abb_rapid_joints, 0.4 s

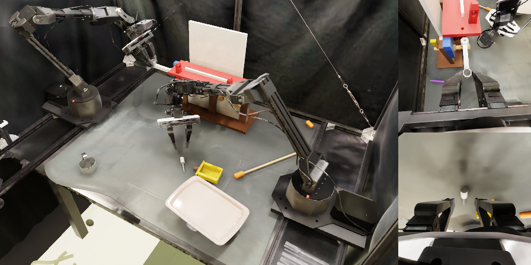R joints -9 43 -25 21 94 40, -16 -13 50, -40 -32 -86, 63 -77 -1, 32. L joints 68 -27 40 -45 66 84, 198 247 214, -1 -70 -72, -100 1 2, 19. Camera -682 -461 855, 64 36 -68, 49 -87 0
T_ROB_R: MoveAbsJ [-9.0,43.3,-24.5,21.5,94.3,39.7], vmax, fine, tool0;
T_ROB_R: g_MoveTo 31.8;
T_ROB_L: MoveAbsJ [68.4,-27.1,40.1,-45.4,65.6,83.8], vmax, fine, tool0;
T_ROB_L: g_MoveTo 18.7;

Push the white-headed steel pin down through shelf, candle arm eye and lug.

T_ROB_R: g_MoveTo 33.2;
T_ROB_L: MoveAbsJ [67.0,-26.7,39.4,-45.0,64.4,83.0], vmax, fine, tool0;
T_ROB_L: g_MoveTo 0.0;
